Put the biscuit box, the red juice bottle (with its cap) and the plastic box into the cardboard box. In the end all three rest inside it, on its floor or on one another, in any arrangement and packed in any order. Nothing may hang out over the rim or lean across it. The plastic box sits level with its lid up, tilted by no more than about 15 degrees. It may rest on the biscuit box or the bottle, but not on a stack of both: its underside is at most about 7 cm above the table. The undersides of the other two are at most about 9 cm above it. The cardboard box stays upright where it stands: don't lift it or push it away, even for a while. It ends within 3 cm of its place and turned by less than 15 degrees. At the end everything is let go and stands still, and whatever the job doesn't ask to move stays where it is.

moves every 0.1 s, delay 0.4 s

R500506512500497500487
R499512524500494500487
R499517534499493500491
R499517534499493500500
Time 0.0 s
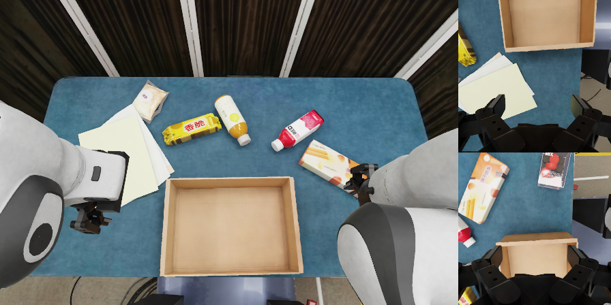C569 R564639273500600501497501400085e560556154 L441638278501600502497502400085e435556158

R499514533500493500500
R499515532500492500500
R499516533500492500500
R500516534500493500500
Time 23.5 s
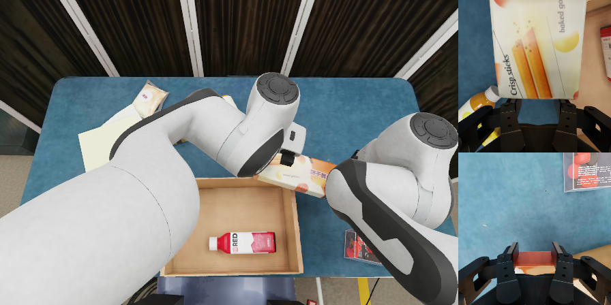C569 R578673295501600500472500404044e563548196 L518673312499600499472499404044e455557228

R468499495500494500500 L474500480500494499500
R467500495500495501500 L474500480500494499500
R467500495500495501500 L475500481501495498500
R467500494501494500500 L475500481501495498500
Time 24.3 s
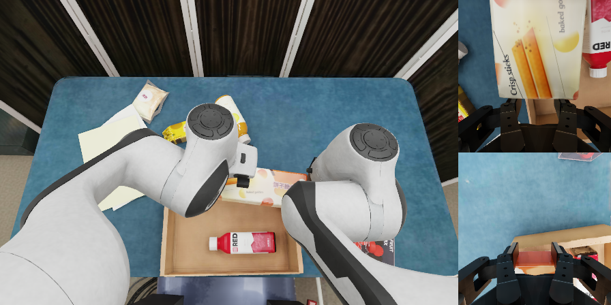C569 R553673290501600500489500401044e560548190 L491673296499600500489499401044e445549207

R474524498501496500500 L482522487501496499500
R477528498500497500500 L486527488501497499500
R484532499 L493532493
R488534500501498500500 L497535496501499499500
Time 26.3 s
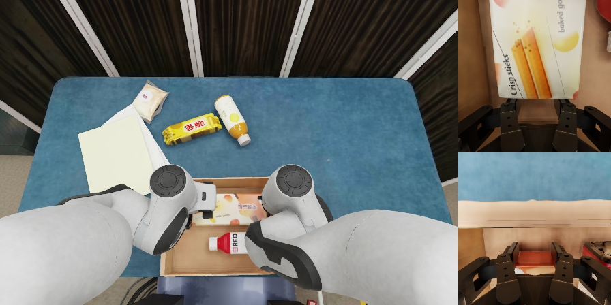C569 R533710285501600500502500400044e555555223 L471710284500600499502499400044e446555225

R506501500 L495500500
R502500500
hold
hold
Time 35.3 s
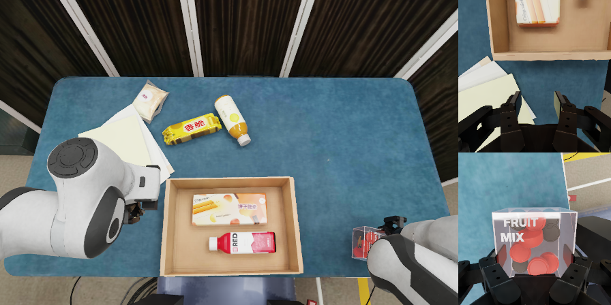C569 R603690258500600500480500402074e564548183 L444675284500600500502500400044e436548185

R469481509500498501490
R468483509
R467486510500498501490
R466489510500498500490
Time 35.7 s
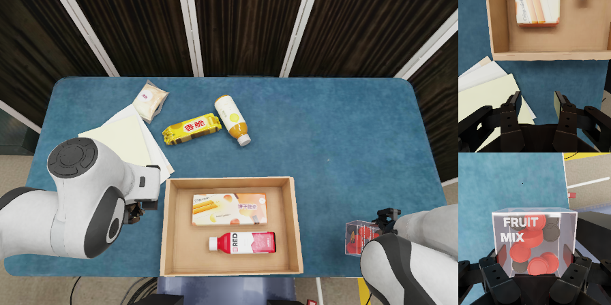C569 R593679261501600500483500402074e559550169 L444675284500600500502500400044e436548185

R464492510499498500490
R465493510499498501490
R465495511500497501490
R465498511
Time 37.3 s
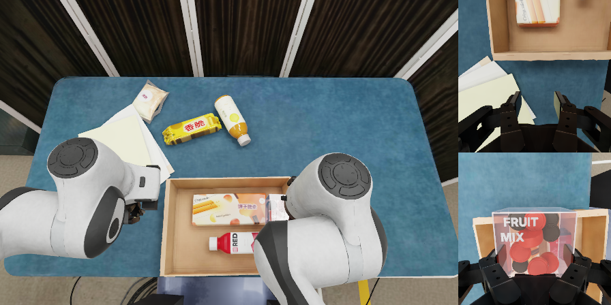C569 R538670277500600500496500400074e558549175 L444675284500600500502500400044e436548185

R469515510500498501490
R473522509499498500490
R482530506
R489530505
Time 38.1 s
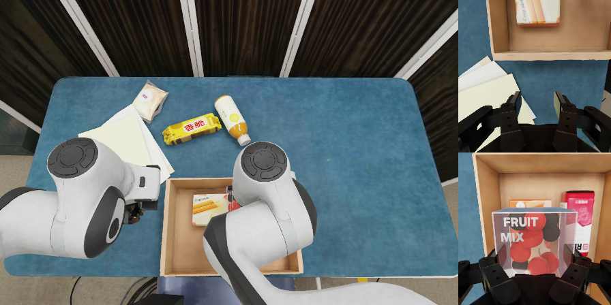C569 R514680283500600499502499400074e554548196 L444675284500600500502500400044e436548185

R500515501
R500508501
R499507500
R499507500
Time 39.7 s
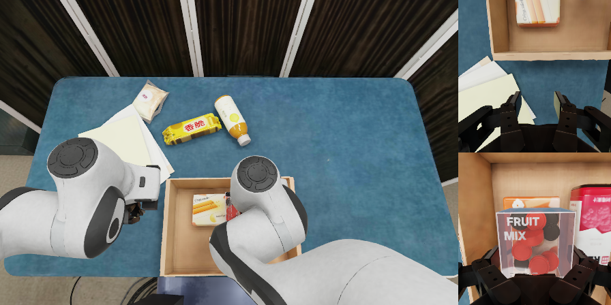C569 R513693284501600500502500400085e552551209 L444675284500600500502500400044e436548185

hold
R500483500
R500466500
R500452498
R499453496
R500476497
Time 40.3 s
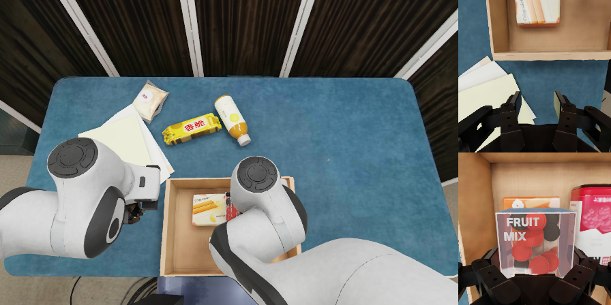C569 R513693284500600500502500400085e552551208 L444675284500600500502500400044e436548185

R501493499
R501504499
hold
hold
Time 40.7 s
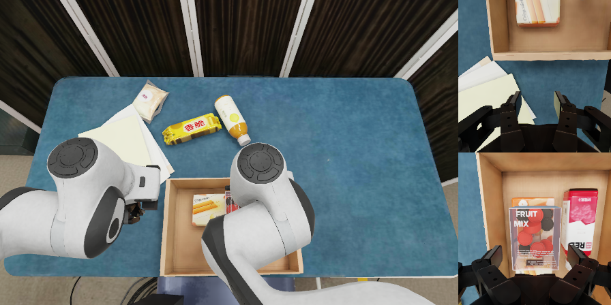C569 R513678284501600501502501400085e553548195 L444675284500600500502500400044e436548185

hold
hold
hold
hold
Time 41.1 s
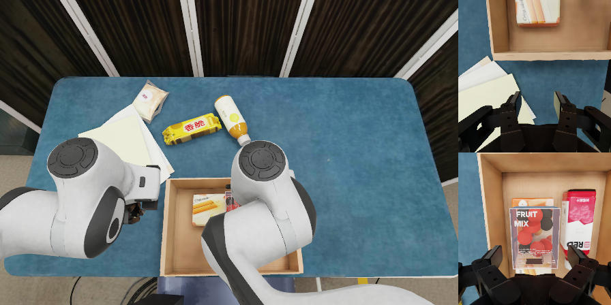C569 R513677284501600500502500400085e554548194 L444675284500600500502500400044e436548185

hold
hold
hold
hold
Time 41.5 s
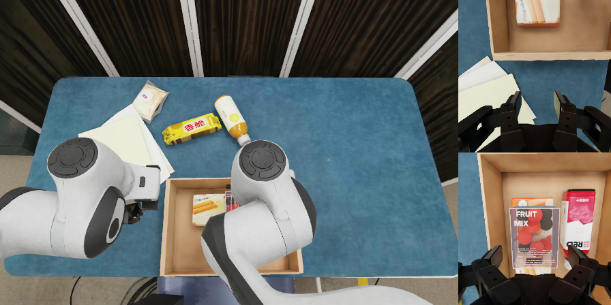C569 R513676284500600500502500400085e554548194 L444675284500600500502500400044e436548185

hold
hold
hold
hold
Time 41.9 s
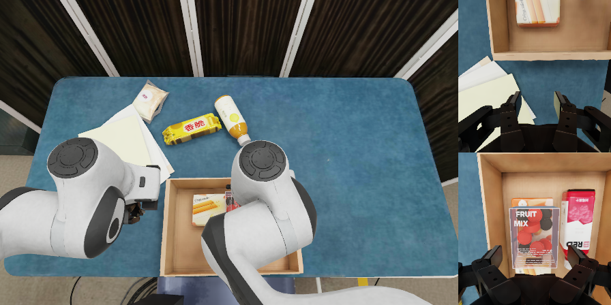C569 R513676284500600500502500400085e554548194 L444675284500600500502500400044e436548185

hold
hold
hold
hold
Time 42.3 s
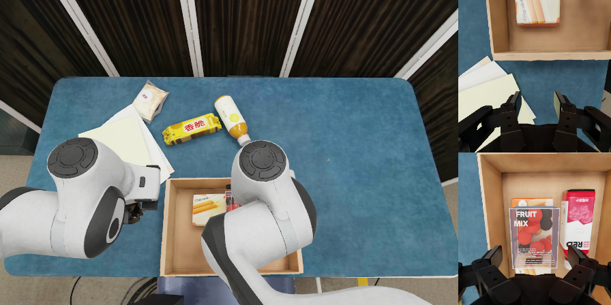C569 R513676284500600500502500400085e554548194 L444675284500600500502500400044e436548185

done
